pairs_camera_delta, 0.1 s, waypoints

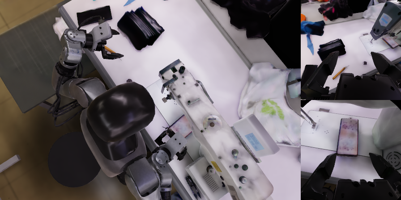R 100 152 981, 48 -32 82, 68 72 -11, 82. L -112 -196 914, 81 -2 59, 19 95 -23, 82. Camera 1051, 0 -19 -98

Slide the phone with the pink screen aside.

R: position x=-8 y=-7 z=+12 rotation rx=-2.2 ry=-2.0 rz=+1.4
